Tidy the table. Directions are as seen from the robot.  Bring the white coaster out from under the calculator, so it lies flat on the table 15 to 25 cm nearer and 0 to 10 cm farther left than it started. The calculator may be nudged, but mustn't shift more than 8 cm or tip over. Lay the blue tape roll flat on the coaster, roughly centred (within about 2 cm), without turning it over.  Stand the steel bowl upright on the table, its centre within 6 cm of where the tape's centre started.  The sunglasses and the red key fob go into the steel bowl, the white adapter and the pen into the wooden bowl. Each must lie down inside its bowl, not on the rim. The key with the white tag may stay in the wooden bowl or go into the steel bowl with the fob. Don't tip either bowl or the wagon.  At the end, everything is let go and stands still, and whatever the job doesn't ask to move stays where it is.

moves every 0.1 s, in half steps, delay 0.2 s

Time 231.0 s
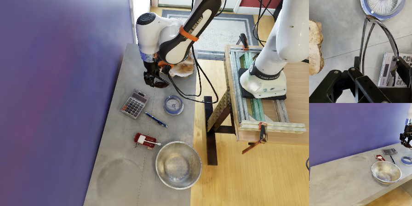C562 R504703378510599490455496411060e586561394

R513490327498532490490
R517492329498532490490
R525492331499532488490
R529492330499532488490
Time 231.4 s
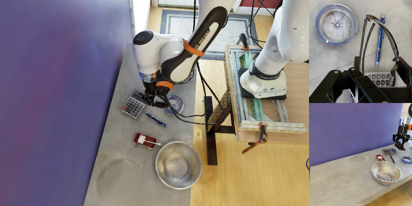C562 R505701350514598486444496417060e585562387

R538494331499532488490
R542496331498530490490
R552500334498530490490
R556502336499528491490
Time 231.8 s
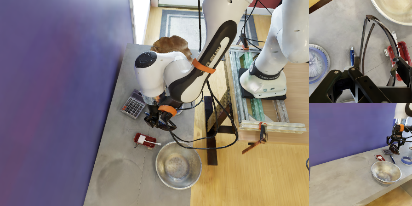C562 R511699323517597481434497425060e584563379

R558514339499530491490
R559526341499532491490
R546564375498526494490
R532596407500520497490
